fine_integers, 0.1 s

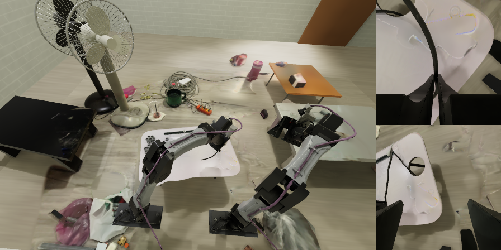R 336 -410 548, 78 18 -59, -6 -93 -36, 87. L 329 -156 397, 33 -48 -82, -74 -67 9, 5. Camera -129 11 1126, 64 2 -77, 7 -100 3
33645,-40989,54767,-25394,3043,-12150,8700,32914,-15633,39653,25010,-10663,7330,496

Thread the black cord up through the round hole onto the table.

33647,-40987,54766,-25377,3032,-12145,8700,32410,-20177,45060,23606,-9332,9302,0
